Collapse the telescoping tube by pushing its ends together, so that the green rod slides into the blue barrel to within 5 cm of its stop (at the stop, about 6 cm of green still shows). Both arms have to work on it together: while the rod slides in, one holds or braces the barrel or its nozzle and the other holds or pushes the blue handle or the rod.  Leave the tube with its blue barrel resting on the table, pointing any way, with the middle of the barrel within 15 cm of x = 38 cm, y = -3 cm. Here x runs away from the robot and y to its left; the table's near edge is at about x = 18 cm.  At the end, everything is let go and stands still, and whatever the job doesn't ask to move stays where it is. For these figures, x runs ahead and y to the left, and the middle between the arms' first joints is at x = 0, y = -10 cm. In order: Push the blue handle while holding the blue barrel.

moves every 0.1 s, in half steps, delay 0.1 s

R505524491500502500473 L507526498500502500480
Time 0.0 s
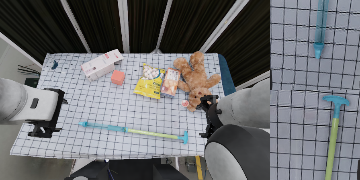C568 R559612264501600500493500400085e552527146 L434611270502600502495502400085e427527151

R509548484497502501473 L511550497500502500480
R513570479497502501477 L518572497500504500483
R512568481498502499486 L517572499500504500492
R512564483498502499495 L518566497
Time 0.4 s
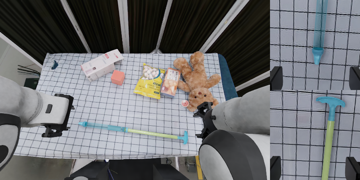C568 R561622260501600498492499400060e552527146 L436621269502600501493501400065e427526153

R512564483497504501500 L516568497500502500500
R512566483 L515570499499504502500
R512566483498502499500 L515568499
R509566484498502499500 L515568500500502500500
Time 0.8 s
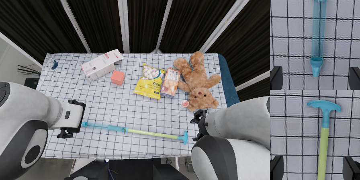C568 R563635256500600497489497401058e552525150 L439635268501600501490501400065e428524159

R511568485497504501500 L513568500500504500500
R511566487 L513570498
R509568486497502501500 L513570500
R508566488496502499500 L511568499500502500500
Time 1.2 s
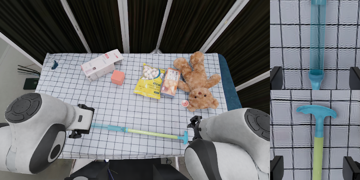C568 R565649253499600495487495401058e552522157 L441649268501600500488500401065e429521170

R507564490 L509564499500504500500
R506540495500502500500 L506540502
R503530497 L503530503
R503526499497502501500 L504528501500502500500
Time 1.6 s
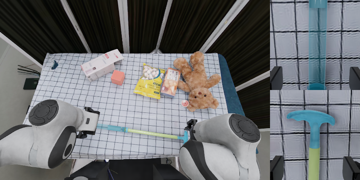C568 R566660251499600493486493401058e554520169 L443660267501600500487500401065e430519183

R501534496 L503536499
R501528498 L502530501
R502518501 L502520501
R501516498 L502516501499502502500
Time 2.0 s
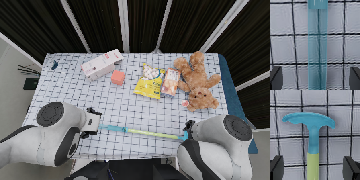C568 R566666250499600492485492401058e555519176 L443666267501600500486500401065e431519190

R501518498 L502516501
R501516498500502500500 L501516503
R501516498 L499516502
R502514501 L500514500
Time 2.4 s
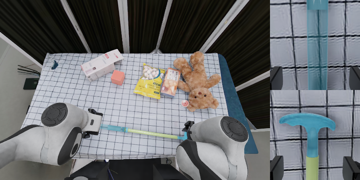C568 R566669249499600492485492402058e555519179 L443669267500600500485500401065e432519194

R502508501 L500508500
hold
hold
hold
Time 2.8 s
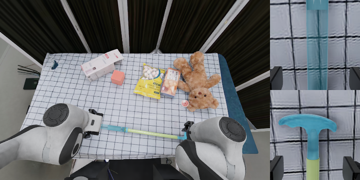C568 R566670249499600492484492402058e555519182 L443670267500600500485500401065e432520196

hold
R499520497 L500522500
R497540497 L498542499
R496538499 L497538501
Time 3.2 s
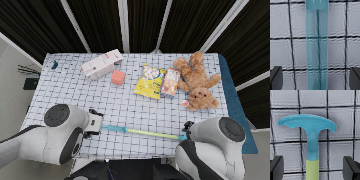C568 R566672249499600492484491402058e556519184 L443673267500600500485500401065e432520198

R496530501 L499528504
R495520503 L499518504
R496528499 L500528500
R498526499 L500526500
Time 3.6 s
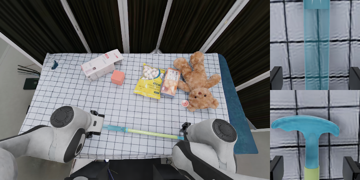C568 R565678248499600492484491402058e557520193 L443679267500600500485500401065e433522207

R497516501500500500479 L499516502500502500483
R497514501500500500479 L497512501500500500483
R497516501500500500483 L497514501500500500485
R497518501500500500492 L497516501500500500494
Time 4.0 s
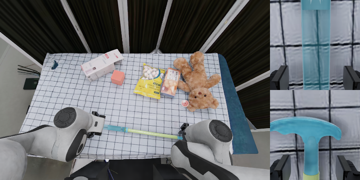C568 R565682248499600491484491402041e558522199 L443683267500600500485500401051e433524213

R497516501 L499516502
R497510501 L499508502
R497504501502500501463 L501504503500500500460
R497500501502500501463 L499498502500500500460
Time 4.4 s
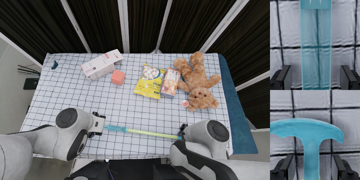C568 R565684248499600491484491402037e558523203 L443685267500600500485500401047e433525216

R497500501500500500467 L499500502500500500460
R498500499500500500476 L500500500500500500464
R498500499500498500483 L500500500500500500472
R498500499500498500483 L500500500500500500473
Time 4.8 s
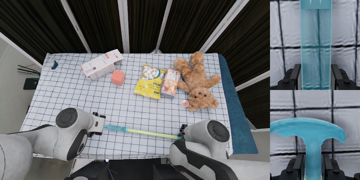C568 R565684248499600492484492402017e558523203 L443685267500600500485500401027e433525216

R498500499500498500483 L500500500500500500473
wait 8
R478500504
R456500507
R434500511
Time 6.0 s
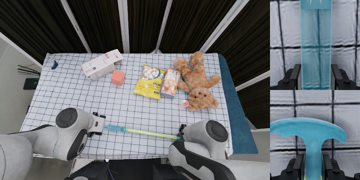C568 R563684249499600492485492401018e557523203 L443685267500600500485500401027e433525216

R429498511
R440498510
R439500512
R435500513
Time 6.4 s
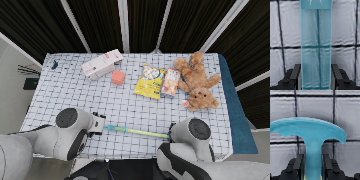C568 R549684250499600492486492401018e553523204 L443685267500600500484500401027e433525216

R438500512
R436500511
R438500512
R438500512
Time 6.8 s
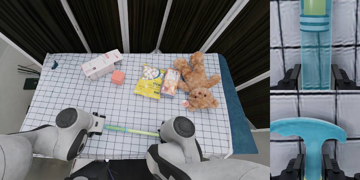C568 R536684253499600492486492401018e549523205 L443685267500600500484500401027e433525216

R435500513
R438500512
R439500512
R464502508
